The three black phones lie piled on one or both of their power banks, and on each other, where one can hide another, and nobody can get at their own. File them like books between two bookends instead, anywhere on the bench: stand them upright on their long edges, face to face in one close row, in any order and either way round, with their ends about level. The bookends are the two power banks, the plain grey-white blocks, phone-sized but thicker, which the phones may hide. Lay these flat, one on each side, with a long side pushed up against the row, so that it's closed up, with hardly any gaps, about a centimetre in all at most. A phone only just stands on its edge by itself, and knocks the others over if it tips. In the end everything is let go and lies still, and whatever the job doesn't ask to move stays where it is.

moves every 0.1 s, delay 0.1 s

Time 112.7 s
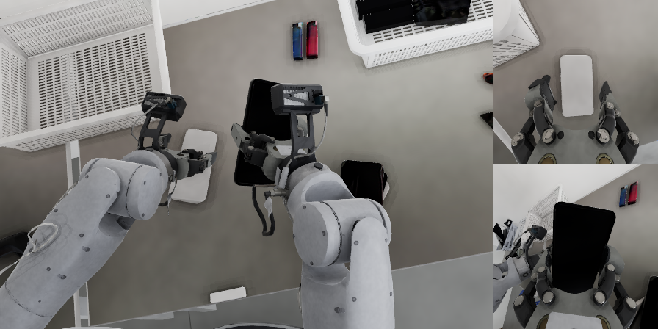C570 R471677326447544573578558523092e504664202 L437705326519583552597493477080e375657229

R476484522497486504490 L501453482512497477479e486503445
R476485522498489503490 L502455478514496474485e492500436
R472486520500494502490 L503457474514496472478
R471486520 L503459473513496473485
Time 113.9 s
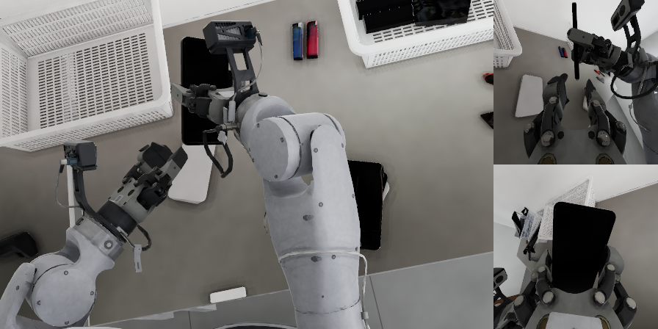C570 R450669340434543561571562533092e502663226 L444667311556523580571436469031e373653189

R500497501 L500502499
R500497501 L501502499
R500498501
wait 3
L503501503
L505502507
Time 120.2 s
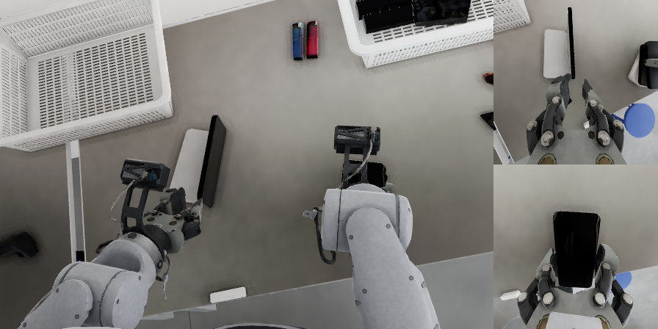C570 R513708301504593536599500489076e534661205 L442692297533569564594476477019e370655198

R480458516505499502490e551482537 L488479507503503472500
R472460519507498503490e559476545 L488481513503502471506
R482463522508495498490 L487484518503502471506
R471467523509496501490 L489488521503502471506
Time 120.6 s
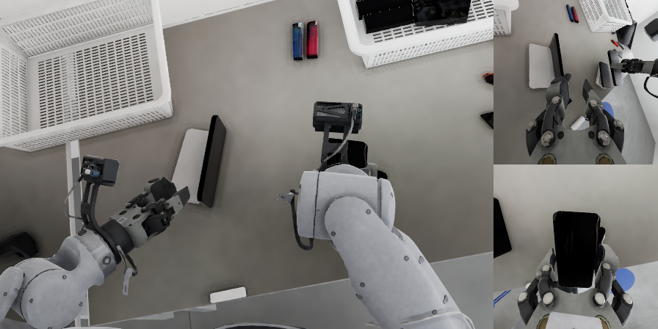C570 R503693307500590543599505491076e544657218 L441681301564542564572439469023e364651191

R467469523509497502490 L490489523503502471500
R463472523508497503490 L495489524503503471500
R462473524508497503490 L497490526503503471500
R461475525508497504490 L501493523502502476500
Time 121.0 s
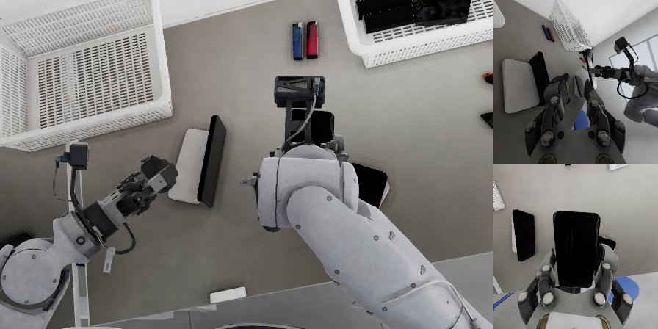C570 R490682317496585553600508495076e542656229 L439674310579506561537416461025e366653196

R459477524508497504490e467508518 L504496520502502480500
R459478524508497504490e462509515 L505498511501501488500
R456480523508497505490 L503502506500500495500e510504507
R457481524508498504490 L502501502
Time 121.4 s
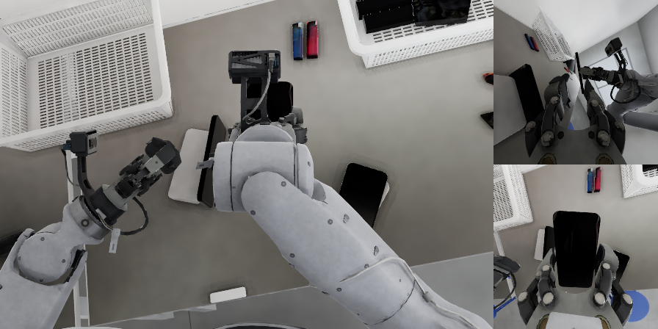C570 R474674327490578562599513500076e530657236 L441673315579490560520411459025e370656203

R457483524508497504490 L500501501
R459484524507497504490e461502508 L500501500
R461487522506497504490e460502505
R468491515505499504490
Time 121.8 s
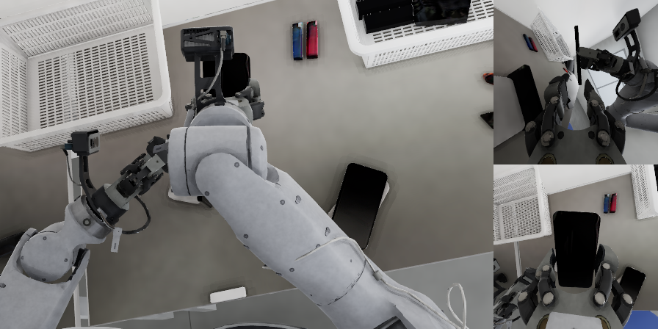C570 R459668337485570570599516505076e518658241 L441673315579489560520411459025e371657204

R478495509503499502490
R489496505
R496496502e494501499
R498497501e496501497
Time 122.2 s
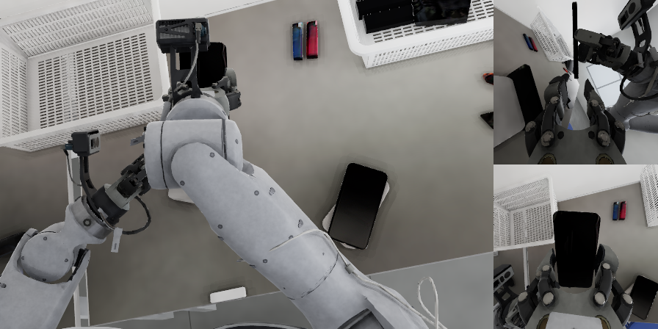C570 R454667339483568571598517507076e512658242 L441673315579489560520411459025e371657204

R498499499
hold
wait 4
L504499503
L507499506
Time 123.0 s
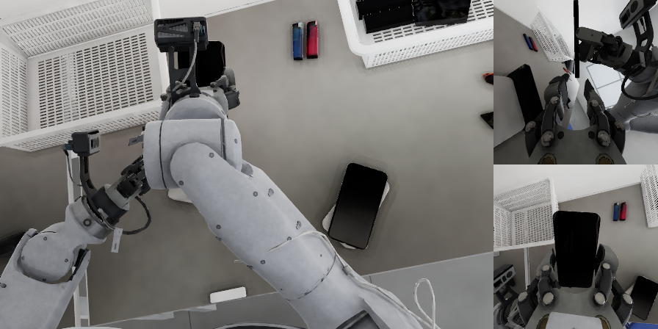C570 R453667339483568571598518507076e511658241 L441673316579489560519411459025e372657205

L514498511
L519498515
Re492502494 L519496514
Re491503493 L516497513
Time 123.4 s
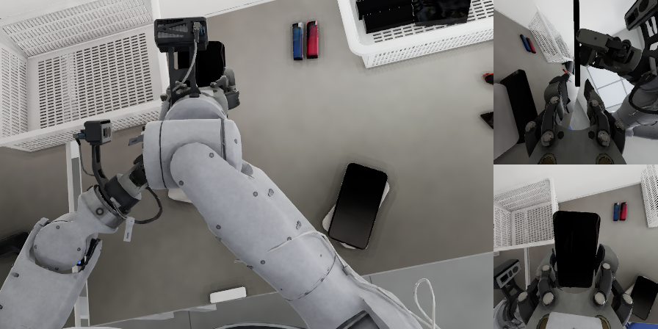C570 R454667339483568571598517507076e510658241 L447672320579489560519411459025e375659208

L510499509
L506499505
L502500502499500500474
L501500501500500500474
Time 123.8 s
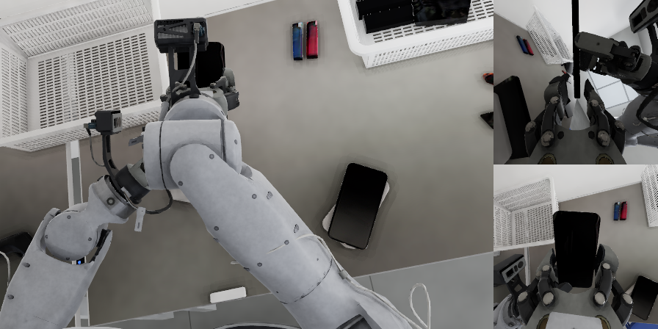C570 R453667339483568571598518507076e509659240 L450672323579489560519411459014e378659211

L500500500500500500486
L500500500500500500490
R501500500500500500516e494502495 L500500500500500500490
R501500501500500500516e493502495 L500501500500500500490
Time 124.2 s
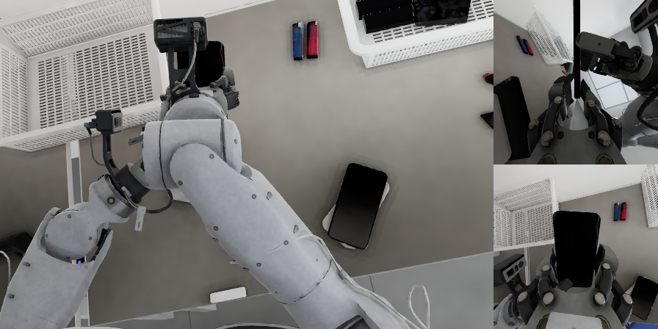C570 R453667339483568571598518507077e508659239 L450672323579489560519411459011e378659211

R501497499500500501514
R501495496
R508488489501500501500 L501501500500500502490
R515483484502501501500 L501502499500500504490
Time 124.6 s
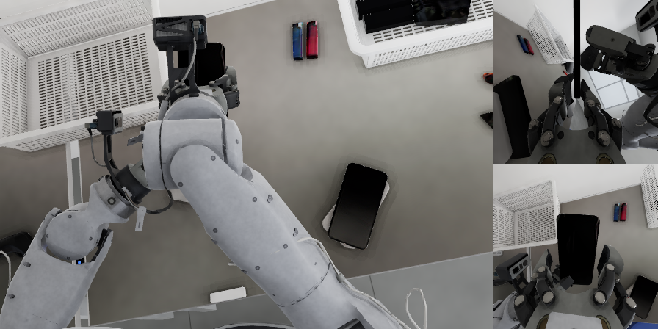C570 R454664337482567572598519507090e509660237 L451673323579491560520411460011e377659211

R528488476503502503500 L503503495499498510490
R538496469504502505500 L505505491498497517490
R547513465503503504500 L508503484498497523490
R551525464503504503500e531508431 L509503482498496527490
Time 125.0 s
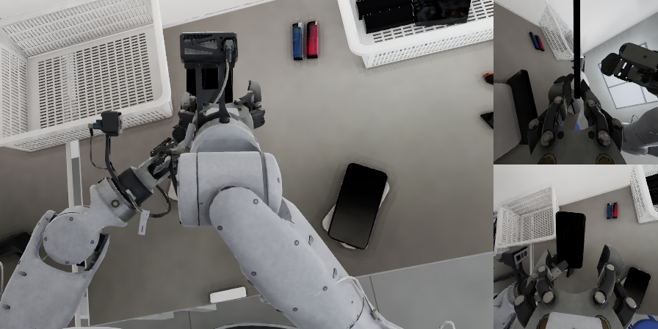C570 R467660327479561576597526506090e518663224 L452676321576513564544418464011e376658207

R552534465499506500505e526502431 L510503479499497528490
R550540465496507499505 L510504479498497528490
R548541467493508497505 L509506481498496528490e505501497
R548544467489509495500 L509507482498497527490e508503505
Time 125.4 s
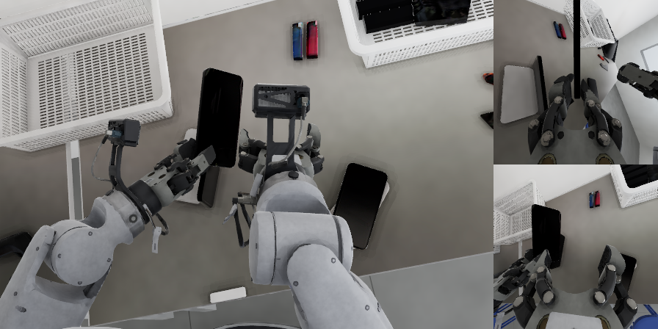C570 R486674314486563576597526496095e527663202 L454681313558546567578444471011e375658204

R545544470486511494500 L508509484497497527490
R543547471483512493500 L506510487498497528490
R539548474481513492500 L505512489499497526490
R537548476480513491500e485504500 L504517490498497525490
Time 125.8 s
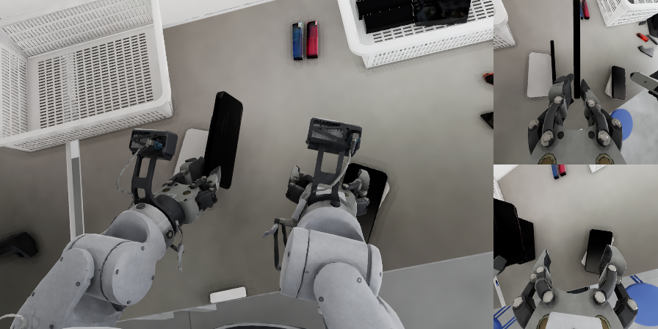C570 R504692302505580560596513474096e530661194 L454687307530568567596479479011e379659210

R526537484484510493500e477506502 L502526492498498520490
R516528489488508496500 L501531495499499514490e520502495
R508515495494504498500 L496530497499499507490e515501484
R504506498e481502497 L497526496
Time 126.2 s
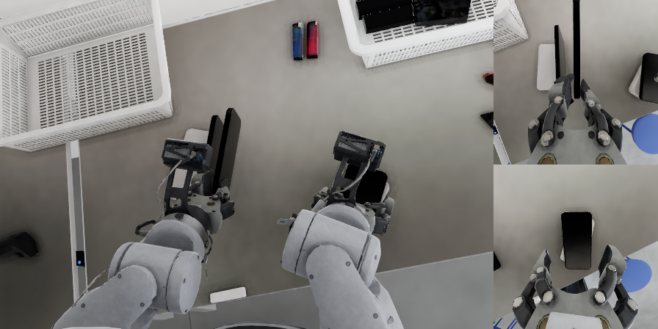C570 R511704297517588544593501463096e525662195 L454698305513574566598500481011e384660213

R502502499e482502495 L496514499
R499503497 L498505499
R501503498
R502502498
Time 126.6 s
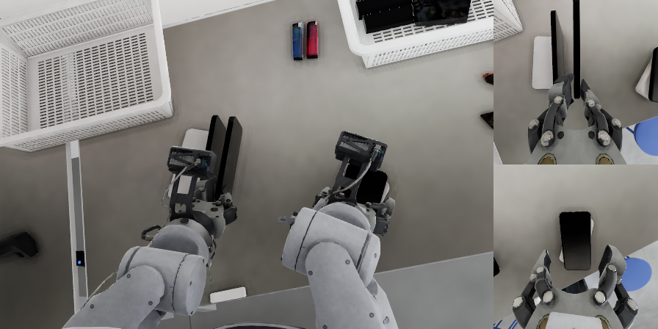C570 R512704297517588544593501462096e522663195 L453701304513574566598500481011e385660211

R501502499
R501501499
hold
hold
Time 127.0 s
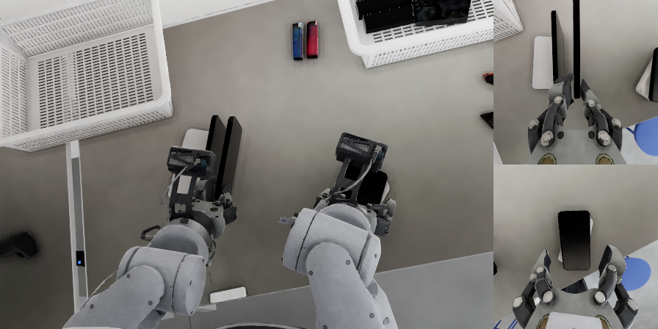C570 R512704296518588544593500462096e522663195 L453701304513574566598500482011e385660211

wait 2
R501505503498500501500 L500505500
R502511506496500502500 L500509500
R504521510494500502500 L500515499
R505528512493500503500e489504518 L500518499
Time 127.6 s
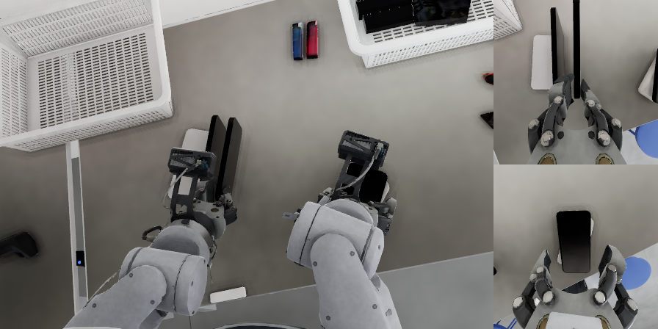C570 R513709298516591539593500463096e521664197 L453704305512574567598500482011e386660210

R504527509495501502500e488503513 L500517499e508500491
R501524506497501502500 L500514499e509500491
R499516502 L500508499
R501508501 L500505499
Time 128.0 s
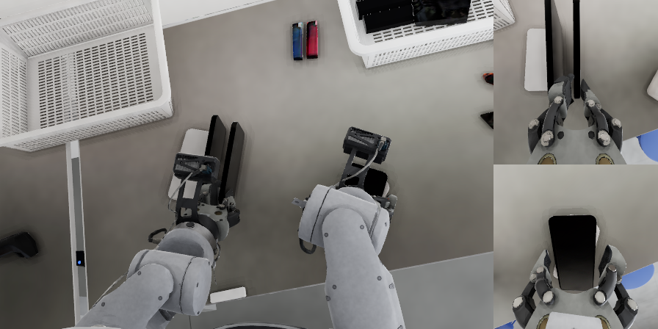C570 R514719300514593534593500462096e518664201 L453709305512573567598500482011e387660208

R500503501500500500460 L500504498499500501514
R500501501500500500460 L500504498499500501508
R499500501500500500460 L500502496499500500505
R499500501500500500460 L500498495
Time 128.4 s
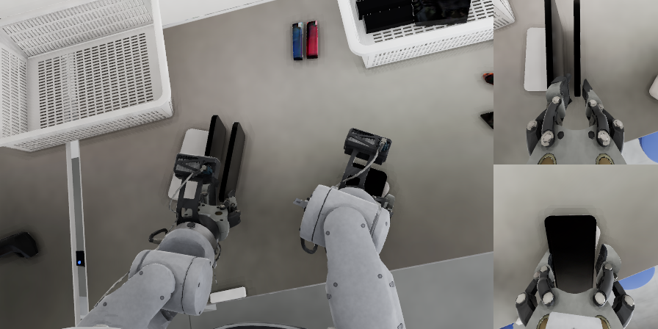C570 R514719301514593534593500462083e518664202 L453710305512574567598500482019e387660207

R499500501500500500460 L499491489
R499500501500500500460 L497485484
R499495500 L496475480501501496500e491495476
R499490500 L495468479503501491500e485492469
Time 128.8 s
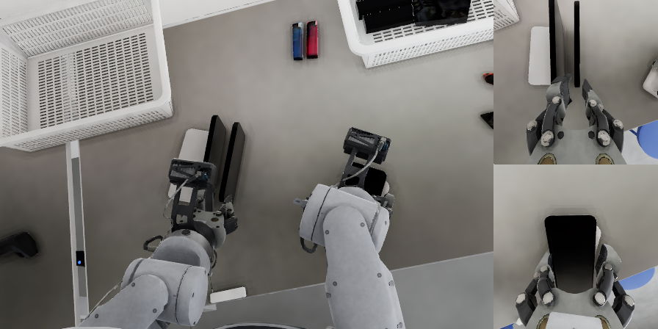C570 R514719300514593534593500463083e518665202 L452703299514573567598498481018e384659203

R495474505503500501490 L489460487505500483500
R491461509505499501490 L485454496507501476500
R481453516512495504490 L480451511509501473507
R473452521518493508490 L479453520509500472507
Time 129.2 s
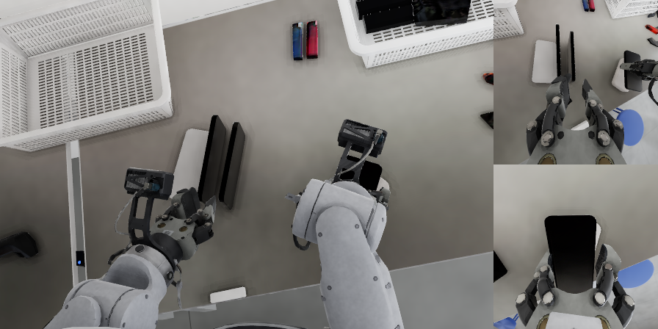C570 R509706304510590542594506465083e518664201 L449684298538557573592468477020e375655192

R467457521522491512490 L481458529509499473508
R462461522524489514490 L484465534509500474505
R459465523521488517490 L490478529506500481500
R455467525518487519490 L493488524504499487500
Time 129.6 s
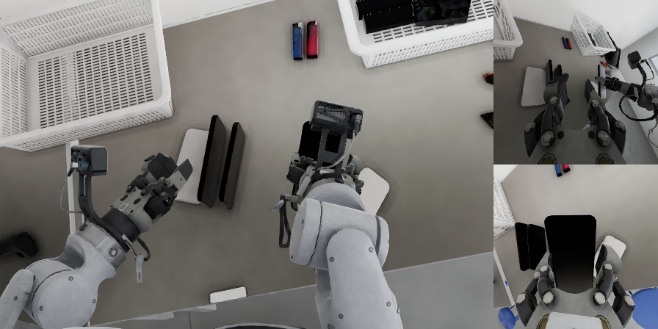C570 R492689314483571568593534488083e516664198 L444668310555530578574440471028e371653190

R454468529514485520490 L499494513502500493500
R451470531510482520490 L499500506
R452470535506482517490
R451472535504482514490
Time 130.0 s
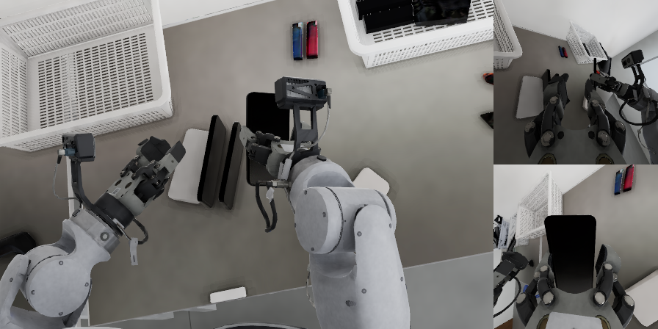C570 R471677326447552568579559516083e512665207 L444666313556524579570436470028e373654192

R451474535503487508490
R451479534502493504490
R461483525501497502490
R473489517
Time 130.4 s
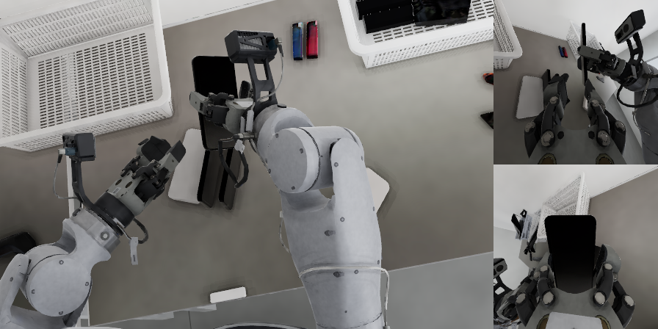C570 R453670338435545561571565527083e507664223 L444667313556525579570436470028e373654192

R487494509
R495496503
R500498501
hold
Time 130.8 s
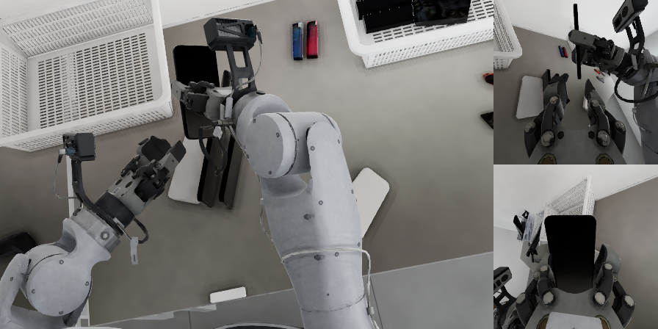C570 R450669340435545561571565528083e505663227 L444667313557525579570436470028e373654192

R501498501
R501498501
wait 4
L502501503
L505503507
L510504514
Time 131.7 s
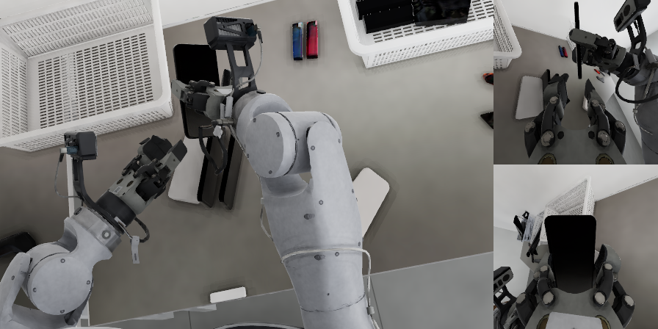C570 R450668340435545561571565528083e505663227 L445667315557525579570436470028e374655194

L514506520
L513504519
L511504517
L507502511
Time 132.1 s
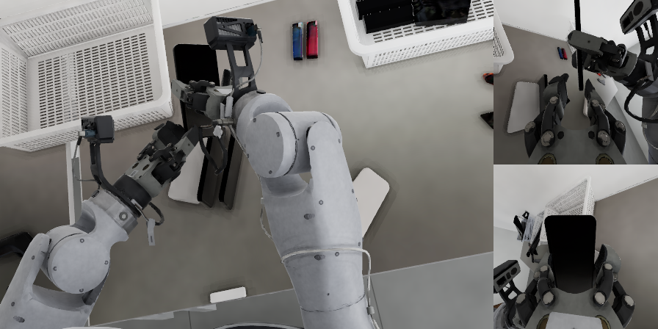C570 R450668340435545561571565528083e505663227 L450670322557525579570435470028e378657200

L504501505
L501500502501500500471
L500500501501500500471
L500500500500500500484
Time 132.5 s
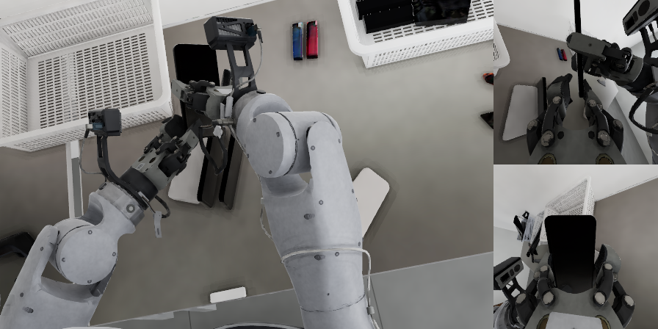C570 R450668340435545561571565528083e505663227 L451670323557525579570436470008e379658202

L500500500500500500492
R500500500500500500516 L500500500500500500492
R500500500500500501516 L500500500500500500492
R503497498500500500514 L499500501
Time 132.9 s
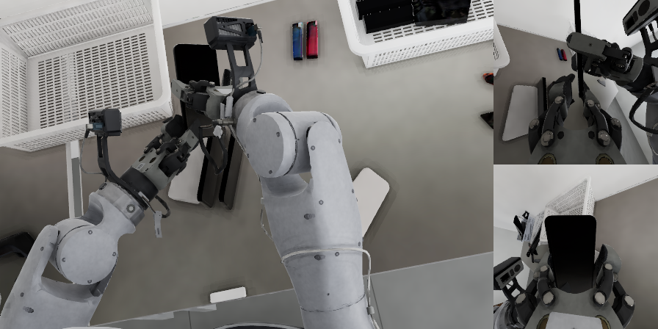C570 R450668340435545562571565528094e505663227 L451670323557525579570436470008e379658202

R507495496 L499500501
R518491490505497498500 L501501499500500503492
R527489486510494497500 L503502497499500506492
R537496480516490495500 L512504488496500513492
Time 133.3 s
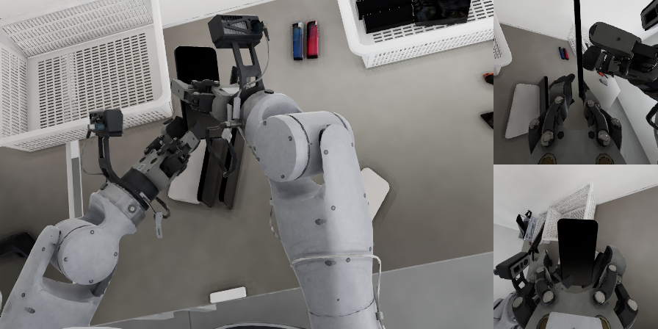C570 R455663337433540562570561536097e510663223 L451672323555529578573438471008e379658203

R542502476521487494500 L518505482493500520492
R546515473521485495500 L525506476492501524492
R545521471520482496500 L527507475492500526492
R544527472517479496500 L526513475491501527492
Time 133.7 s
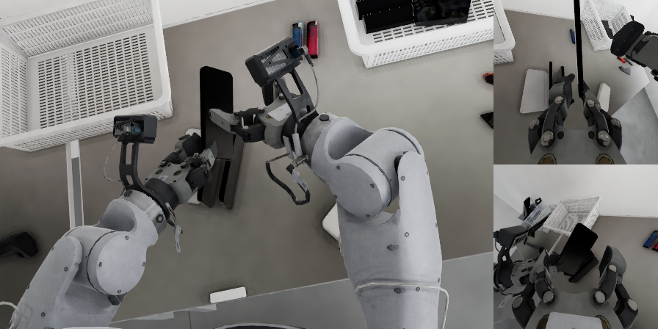C570 R470663326420523555559539571097e527663216 L457678313537557573592466481008e382660209

R542528474515477495500 L523518477491502527492
R540528478513476494500 L515529482493501523492e530502513
R537526480511475494500e627404549 L511537486494501518492e531501496
R540535473510470488500e613373575 L503542488495500510492
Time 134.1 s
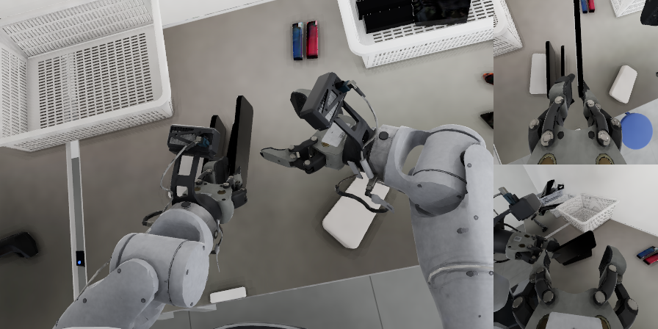C570 R479668319407515532535520591097e547653221 L462690306515574566598497482008e390661217

R553543467510465484500e578368588 L500538492497500505492
R572549464510463480500e547372590 L497525496e506499487
R592554463510460476500e525390581 L498513498e507499486
R605554463511458472496e509406571 L499504499
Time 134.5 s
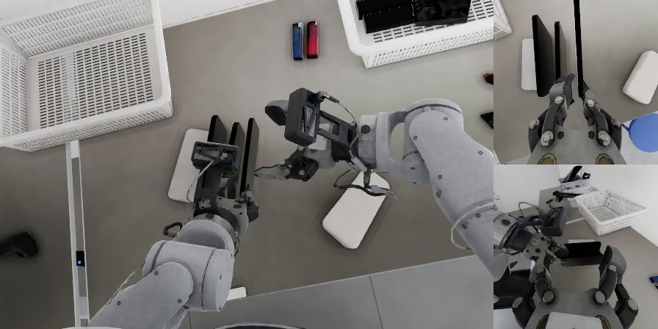C570 R473675312402519506507506600097e563632240 L463700304512576564598500481008e394661214

R610550465511456469500e497420563 L498502499
R605544468512455466500e488432556
R590537472512456466500e481444548
R569529481512461469500e480457537 Le505499493
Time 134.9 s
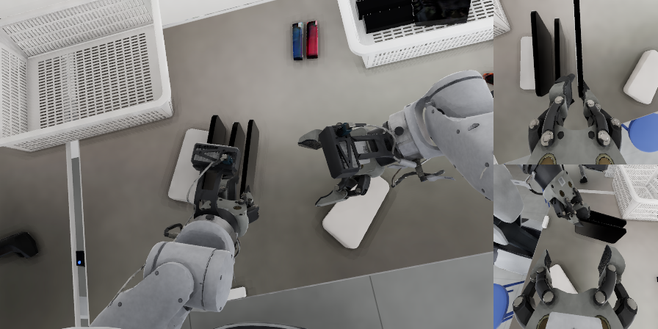C570 R499692300420551467460496591095e562615256 L462701304512577563598500482008e395660212

R537521493512471476500 Le505499493
R514520492511477483500
R511521492510479486500
R508515494507484490500
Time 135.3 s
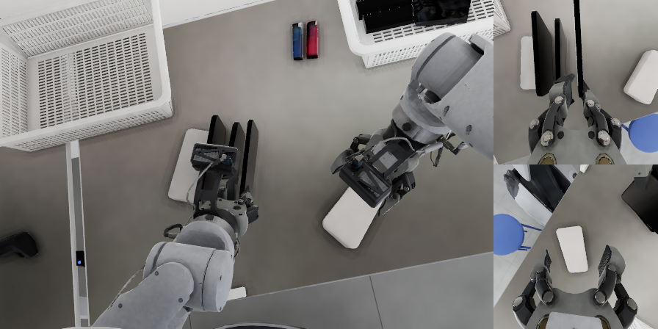C570 R511701297454576455429499570095e557605265 L462701304511576563598500482008e396660211

R504510496505490493500e493490507
R502505499503495496500e495492505
R501501499
hold
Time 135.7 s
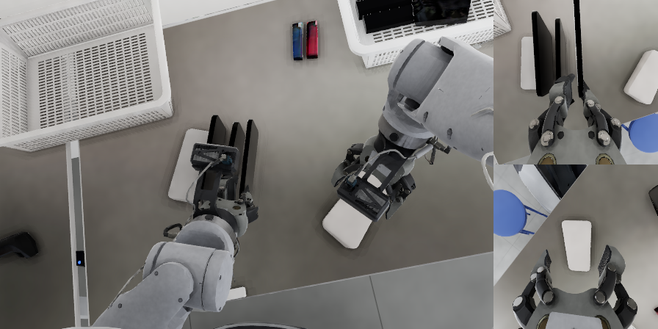C570 R512704296463581454422500563095e555602267 L462701304511576564598501482008e396660211

hold
R501502500
R501502500
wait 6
L500503500
L500507500
